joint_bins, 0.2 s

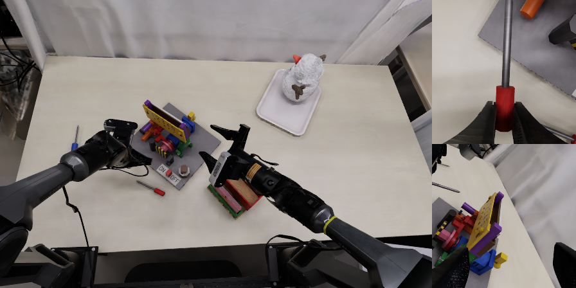R joints 37 72 -30 -23 -19 -26, 277 -56 251, 67 66 -32, 66 -34 67, 69. L joints -32 92 -48 14 39 -32, 286 180 98, 27 5 -96, -14 -99 -9, 13. Camera -3 0 859, 41 -11 -91, -2 -99 11

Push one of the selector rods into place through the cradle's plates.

128 136 130 122 114 122 179 127 128 126 128 129 141 0
